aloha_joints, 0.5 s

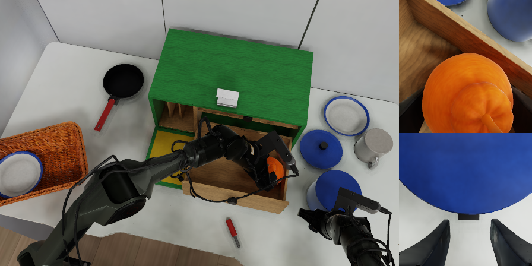R joints -3 85 -29 -10 22 18, 250 -334 57, 26 -8 -96, -24 -97 1, 42. L joints -45 137 -114 -22 44 22, 356 -163 84, 10 -53 -84, -84 -50 22, 76. Camera 12 -48 990, 42 8 -91, 20 -98 0
[-0.789, 2.393, -1.983, -0.379, 0.773, 0.385, 0.76, -0.052, 1.484, -0.508, -0.170, 0.379, 0.310, 0.42]

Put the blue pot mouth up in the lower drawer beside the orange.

[-0.786, 2.391, -1.983, -0.375, 0.771, 0.382, 0.70, -0.058, 1.574, -0.479, -0.228, 0.253, 0.366, 0.42]
